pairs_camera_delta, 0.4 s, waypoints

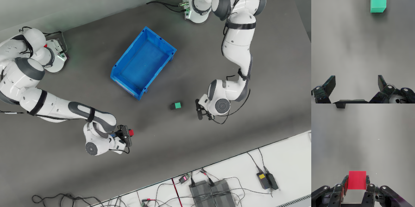R -166 190 1304, 40 -9 91, 28 96 -3, 35. L 328 29 1310, 4 6 100, -19 -98 6, 85. Camera 1403, 0 -5 -100

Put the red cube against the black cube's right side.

R: position x=+53 y=-26 z=-2 rotation rx=-0.5 ry=+0.1 rz=+2.1 grip=-34 | L: position x=-5 y=-11 z=-10 rotation rx=+1.1 ry=-1.8 rz=+0.6 grip=+1
